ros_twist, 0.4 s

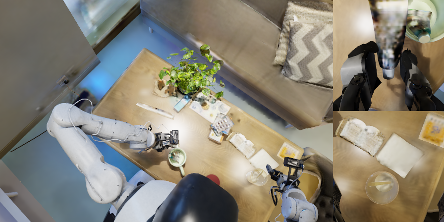R 459 -325 279, 62 23 -75, 35 -94 0, 119. L 268 186 151, 28 -41 -87, -82 -57 0, 25. Camera 146 95 1377, 21 15 -97, 56 -83 0

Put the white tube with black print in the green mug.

right_twist: {linear: {x: 0.000, y: 0.000, z: 0.000}, angular: {x: 0.00, y: 0.00, z: 0.00}}
right_gripper: {position: 0.120}
left_twist: {linear: {x: -0.023, y: -0.028, z: 0.002}, angular: {x: 0.15, y: 0.12, z: 0.02}}
left_gripper: {position: 0.014}
